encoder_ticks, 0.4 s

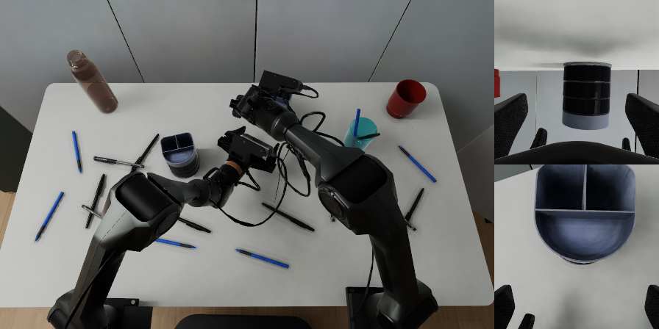R joints 38 133 -105 -29 55 72, 475 -74 108, 43 -17 -89, -37 -93 -1, 99. L joints -40 135 -65 -12 -46 4, 434 -56 54, 78 -52 -35, 54 84 -3, 98. Camera 11 -8 863, 40 -1 -92, -3 -100 0
2482,3560,849,1715,2674,2862,99,1592,3585,1306,1909,1525,2091,98

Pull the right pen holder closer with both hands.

2482,3561,848,1714,2676,2862,99,1595,3630,1263,1895,1493,2115,99
